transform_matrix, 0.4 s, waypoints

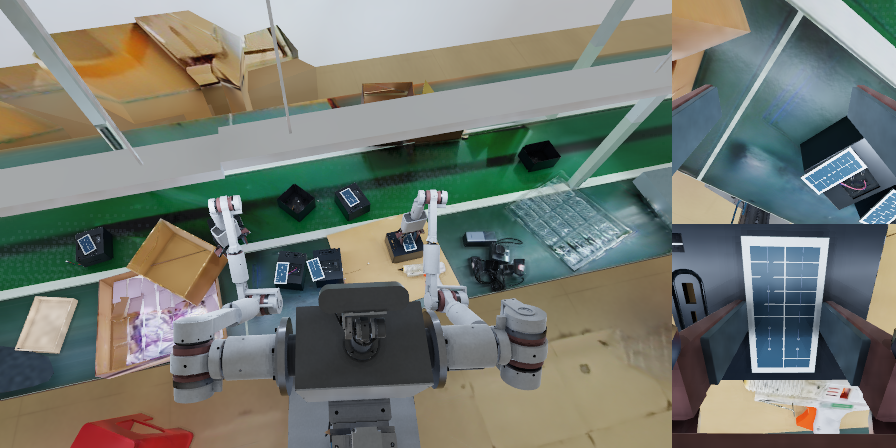R 526 -262 91, 1 -2 -100, 19 -98 2, 49. L 470 419 177, 1 2 -100, 69 -73 -1, 78. Camera -162 45 1423, 50 -1 -86, -4 -100 -2
right matrix: 0.982 0.190 0.012 0.526 0.190 -0.982 -0.017 -0.262 0.008 0.019 -1.000 0.091; gripper: 0.049
left matrix: 0.727 0.687 0.014 0.470 0.686 -0.727 0.023 0.419 0.026 -0.007 -1.000 0.177; gripper: 0.078

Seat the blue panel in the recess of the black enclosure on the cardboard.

right matrix: 0.982 0.190 0.012 0.526 0.190 -0.982 -0.018 -0.262 0.008 0.020 -1.000 0.091; gripper: 0.048
